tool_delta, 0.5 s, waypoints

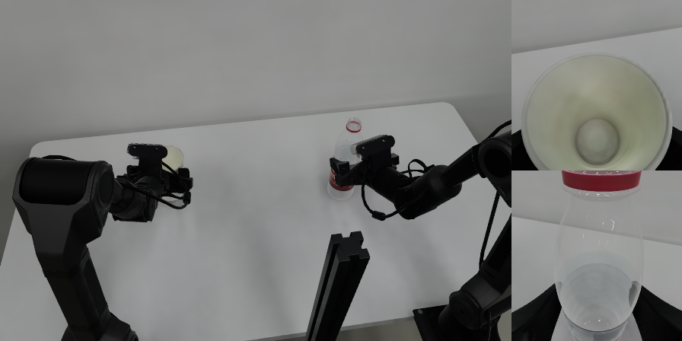R 205 710 633, -39 41 82, 90 0 43, 62. L -201 741 619, 6 56 82, 100 0 -8, 75. Camera 834, 0 77 64, 100 0 0

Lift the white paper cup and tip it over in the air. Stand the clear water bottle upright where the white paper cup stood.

R539500486501503500493 L546499471501501499499
